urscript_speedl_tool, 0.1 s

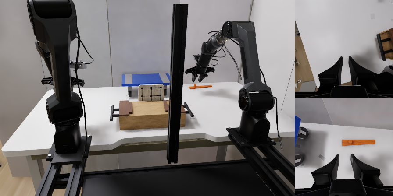R 276 403 1173, -11 89 44, 97 1 24, 33. L -318 345 813, 5 94 34, 99 0 -15, 17. Camera 475, 0 40 92, 100 0 0

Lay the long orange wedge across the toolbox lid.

speedl(in_tool([0.010, 0.017, 0.021, 0.00, 0.01, -0.06]), a=5) # right
rq_move(168) # right
speedl(in_tool([0.000, 0.000, 0.000, 0.00, 0.00, 0.00]), a=5) # left
rq_move(211) # left
